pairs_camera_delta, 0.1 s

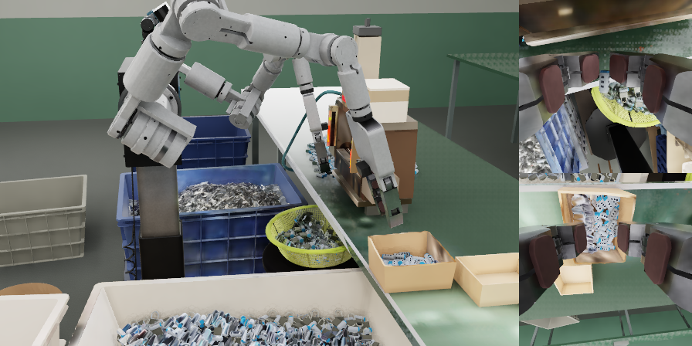R 329 109 1435, 32 84 44, -14 -41 90, 52. L 235 -8 2023, 24 95 19, -9 22 -97, 17. Camera 769, 0 -94 -34

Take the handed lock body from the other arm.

R: position x=+0 y=+0 z=+0 grip=+1 | L: position x=+1 y=+0 z=-2 rotation rx=+0.2 ry=-0.3 rz=+0.1 grip=-1
